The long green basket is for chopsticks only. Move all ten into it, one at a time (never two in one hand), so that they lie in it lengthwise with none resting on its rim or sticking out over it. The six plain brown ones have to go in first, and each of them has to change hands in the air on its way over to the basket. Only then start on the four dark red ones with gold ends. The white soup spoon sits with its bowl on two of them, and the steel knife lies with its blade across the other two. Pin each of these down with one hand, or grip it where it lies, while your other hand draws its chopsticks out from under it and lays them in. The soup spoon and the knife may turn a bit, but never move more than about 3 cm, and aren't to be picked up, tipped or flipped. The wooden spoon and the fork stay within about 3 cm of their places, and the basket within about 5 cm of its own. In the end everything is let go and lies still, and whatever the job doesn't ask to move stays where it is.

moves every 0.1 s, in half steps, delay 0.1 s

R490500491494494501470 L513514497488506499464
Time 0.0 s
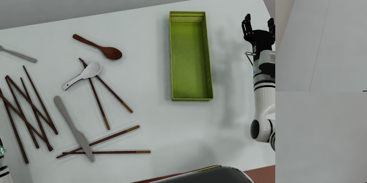C568 R584669374509504599599513490062e576622261 L400644314465470589593476529062e436621217

R479500485488488499470 L524528496474514498464
R485504468482486500480 L521538482466516498475
R486508464478486499500 L515542479461514499493
R478504464478484497500 L525542483462514497500
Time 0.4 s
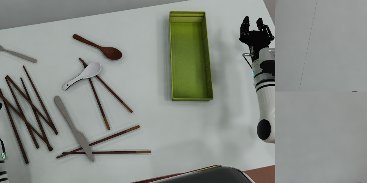C568 R578668371500513599599512498032e585624249 L406649314473487595595479524027e429618202

R476506465476486496500 L523542483462512497500
R474502465476486496500 L527544484459510498500
R465502465476486498500e472510448 L526542486459508498500
R462504462474488496500 L530542485460504496500
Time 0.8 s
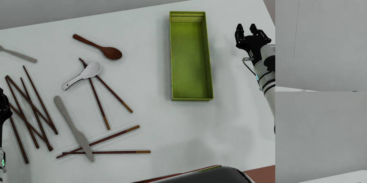C568 R572668365490529595599509508032e587624237 L412657312481514597597485521027e427614190

R458504463475490494500 L532542485460500494500
R450504461474492498500e426512482 L545542486462494489500
R450502461472492495500e456506493 L559548486461490484500e677544541
R450500461472494495500 L553552484458484488500e577518537
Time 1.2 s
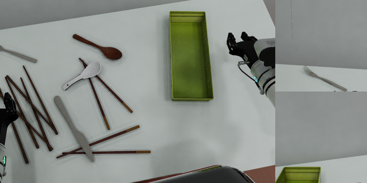C568 R564668358485547587599508513032e577627232 L417663310481538591596489524027e448620186

R455498464474496489500 L523544481455478497500e508510535
R455496464475498492500 L508534483454472501500
R455492466476500490500 L501522486458468502500
R457494467475504492500 L503510495467470500500
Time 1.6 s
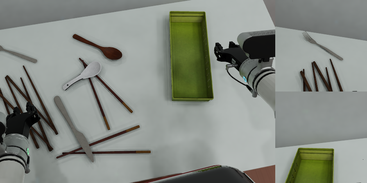C568 R556668351485561578599506514032e574627233 L424673307477561576592489537027e455623192

R454492468475504492500 L516510500472476497500e462508587
R458494469475506492500e491496564 L522514501473478493500
R453490472477506494500 L518514502475478492500
R472490487489504495500 L515506506487486495500e475492562
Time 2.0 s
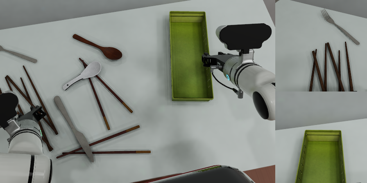C568 R547668342493577563600503507032e572627245 L426677305465578551580497560027e449624210

R474492488490504498500e502492542 L522510503489490495500
R478500480486506497500e505488548 L514520495487488495500
R481494487489504495500 L521522497487488493500
R485496492492504498500 L523514499491492494500e480488538
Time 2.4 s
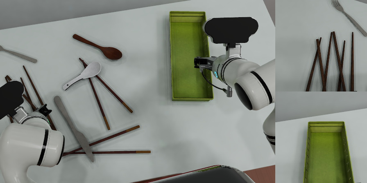C568 R542667339497583556600501503032e571625254 L429680304464584540574499568027e448623221

R489496495494504499500e509490531 L515512499495496497500e471490524
R489498493e521488534 L502510500
R497496497497500497500 L503510497
R499498498 L509510498e479494509
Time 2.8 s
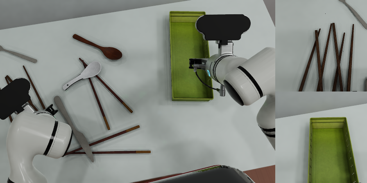C568 R539667337499585553600501501032e571623259 L432682304465586536572500570027e445622225

R493498496496502499500 L509514498498498500500e472490514
R493500494496502501500e517486531 L499510498
R495500497e522486526
R507498504 Le491496504
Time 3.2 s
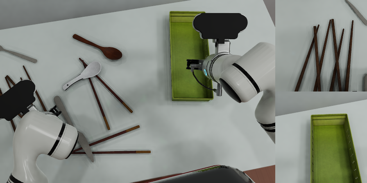C568 R538667336499586550600501499032e572622263 L434685304465586536571500570027e442621226

R503500503 Le491496504
hold
hold
hold
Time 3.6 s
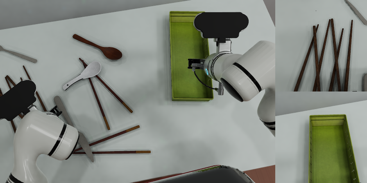C568 R539667336500586550600500499032e574621264 L434685304465586536571500570027e441620227

hold
L495502505500500500495
L492504508500500500495
L491504510
L494504509e467484519
L491504510e459480523
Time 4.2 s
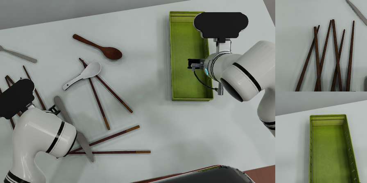C568 R539667336500586550600500499032e574621264 L433686305465587535571500571023e440620228

L485500513
L487502511
L493506511
L491504510500498500500e480486516
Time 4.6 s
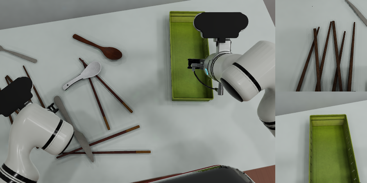C568 R539667336500586550600500499032e574621264 L431687306465587535571500570023e436617230

L493504511e477482519
L488502514
L489502512
L494504509
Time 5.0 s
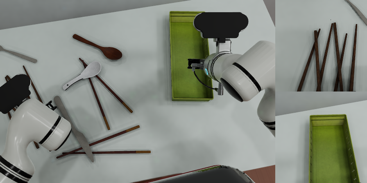C568 R539667336500586550600500499032e574621264 L429688308464587535570501571023e432615234

L493506511
L494506509e487488511
L494508507e485488511
L492508508
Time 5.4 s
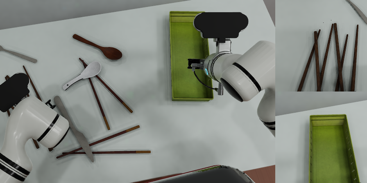C568 R539667336500586550600500499032e574621264 L428689309464587535570501571023e431614235

L494508507
L499506504
L503506503
L504508501
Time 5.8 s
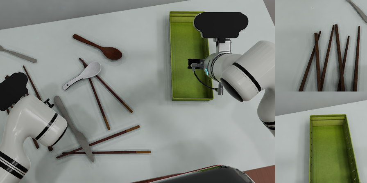C568 R539667336500586550600500499032e574621264 L426691310464586535570501571023e431613236

L504508501e492494506
L504506501e492492506
L499504504
L500506502
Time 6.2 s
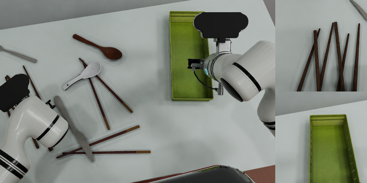C568 R539667336500586550600500499032e574621264 L427692310464587535570501571023e430612236

L502506500
L504506501
L504508501
L504508501
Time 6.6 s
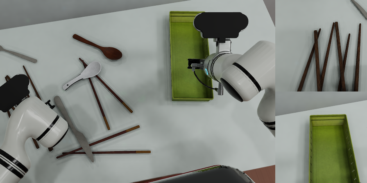C568 R539667336500586550600500499032e574621264 L426693310464586535570501571023e430612236

L500500500
L500500500
hold
hold
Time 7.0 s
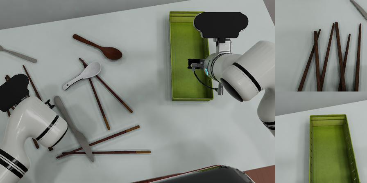C568 R539667336500586550600500499032e574621264 L426693311464586535571501571022e430612237

hold
hold
R493498494500486500500 L502502500500500500491
R484496488500474500500 L503502503500498500491
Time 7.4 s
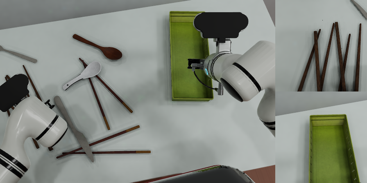C568 R539667336500586550600500499032e574621264 L426693311464586535571501571022e430612237

R485496484500470500500 L505502503500500500490
R487498485500468498500e554482513 L507502504502500499494
R487498485500468498500e558478516 L504504501502500499487
R492496490500468498500 L502504499500500500490
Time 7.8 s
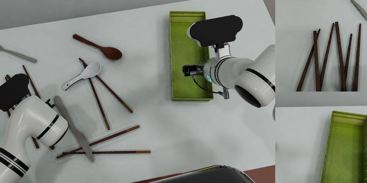C568 R534666333488587549597500524032e582619264 L426694311464586535570500571008e430612237

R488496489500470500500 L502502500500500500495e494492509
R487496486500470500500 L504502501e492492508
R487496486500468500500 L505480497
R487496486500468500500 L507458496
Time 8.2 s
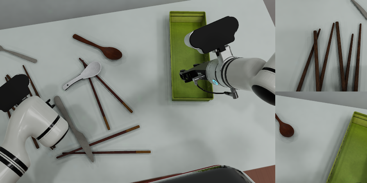C568 R530666330477587544589500546032e589616266 L427693311464586535570500572005e429611238

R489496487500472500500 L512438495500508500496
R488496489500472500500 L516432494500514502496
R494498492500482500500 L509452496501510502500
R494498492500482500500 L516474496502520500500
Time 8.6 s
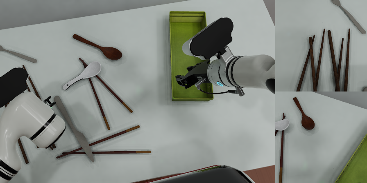C568 R527665327468587538577500563032e594614267 L430682310466587537574500567000e425609237

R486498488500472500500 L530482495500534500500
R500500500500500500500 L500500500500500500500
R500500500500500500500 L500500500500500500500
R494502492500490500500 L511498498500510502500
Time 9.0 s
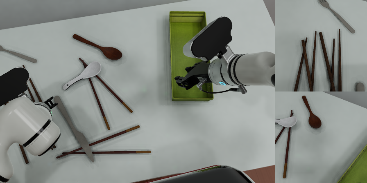C568 R526665326465587536572500570032e596612268 L432680309470586540580500560000e423608236

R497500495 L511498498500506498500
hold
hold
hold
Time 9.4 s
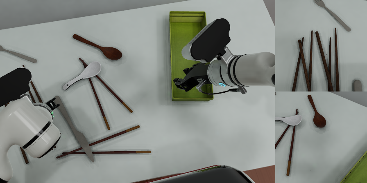C568 R525665325464587534569500572032e596612268 L434680309472587541582500557000e422608235

hold
L485500484500502500528
L471502468500506500528
L452508451500506502522
L445510445500506502505
L447510448
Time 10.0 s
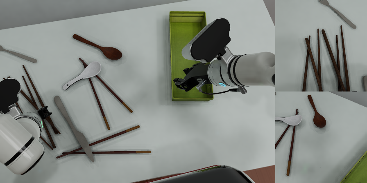C568 R525665325464587534569500572032e596612268 L428680303474586543585499553027e416607227

L454510454500504502500
L464508462
L468506470500504502500
L475506475
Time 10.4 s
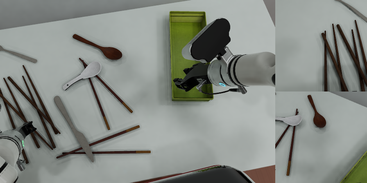C568 R525665325464587534569500572032e596612268 L420682295474586544586500551027e410604217

L482506479
L487504486498502500500
L492506492
L492508492
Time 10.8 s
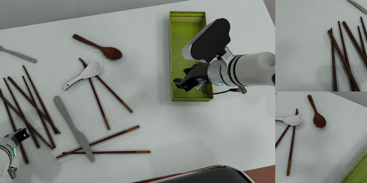C568 R525665325464587534569500572032e596612268 L417683292475587544587500550027e408603212

L490512491
L490514491
L494512492
L497506495
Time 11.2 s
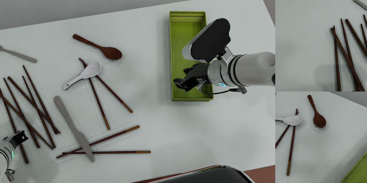C568 R525665325464587534569500572032e596612268 L416685290475587544587500550027e408603211

hold
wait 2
L498506501500502500500
L495510505
L495508505
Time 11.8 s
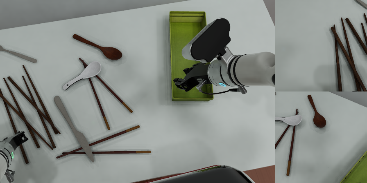C568 R525665325464587534569500572032e596612268 L415686290476587544587500549027e408603210

L497508505
L500510508
L501510506
L502510507
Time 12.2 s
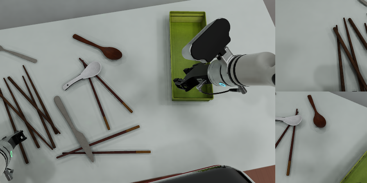C568 R525665325464587534569500572032e596612268 L414688292475587544587500549027e408603211

L500510508500502500500
L502508507
L501508506
L501510506
